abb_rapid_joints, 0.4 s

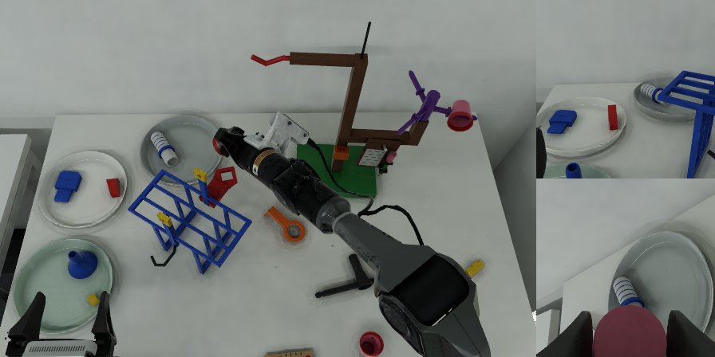R joints 37 123 -95 -6 5 67, 497 75 167, 70 52 -48, -4 -65 -76, 37. L joints -2 -1 0 5 9 -7, 185 298 199, 100 1 -8, 1 -100 -2, 89. Camera -12 5 912, 50 0 -87, 0 -100 0
T_ROB_R: MoveAbsJ [36.8,122.6,-95.5,-6.1,4.8,66.7], vmax, fine, tool0;
T_ROB_R: g_MoveTo 37.2;
T_ROB_L: MoveAbsJ [-2.3,-0.6,0.2,4.6,8.7,-7.0], vmax, fine, tool0;
T_ROB_L: g_MoveTo 88.6;

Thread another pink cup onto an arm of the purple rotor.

T_ROB_R: MoveAbsJ [35.0,112.4,-77.4,14.5,-12.3,66.5], vmax, fine, tool0;
T_ROB_R: g_MoveTo 27.0;
